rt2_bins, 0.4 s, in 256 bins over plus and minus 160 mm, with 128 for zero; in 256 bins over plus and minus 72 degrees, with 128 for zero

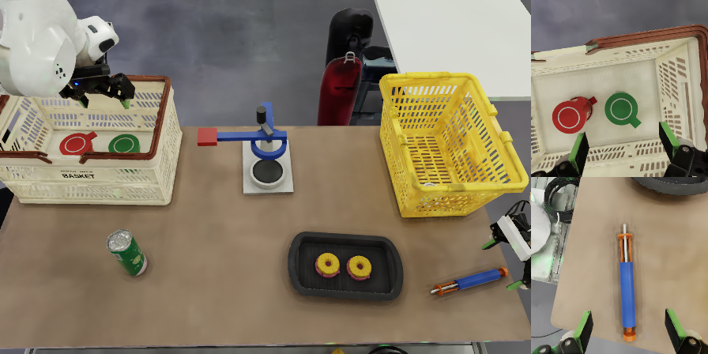R 297 -518 73, -8 34 -94, 97 24 1, 88. L 632 332 223, 26 -1 -97, -2 -100 1, 88. Camera -10 -4 864, 57 -2 -82, -2 -100 2

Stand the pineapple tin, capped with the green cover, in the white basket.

0 128 128 128 128 128 128 0 128 128 138 128 128 128 0
